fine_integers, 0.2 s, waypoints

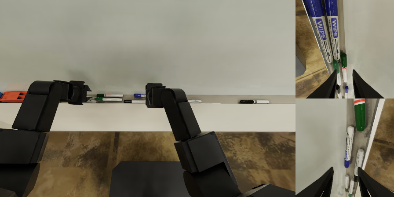R 546 12 83, 54 18 -82, -83 0 -55, 42. L 556 315 72, 46 -20 -86, 87 -6 48, 27. Base. Camera 218 26 622, 50 0 -87, 0 -100 0
54588,1238,8321,-18755,17741,-3855,4178,55610,31521,7235,19695,17665,2996,2715,0,0,0

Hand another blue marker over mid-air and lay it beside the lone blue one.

54105,-656,8512,-18808,17619,-3876,4338,55272,34365,6880,19949,17588,3057,2778,0,0,2
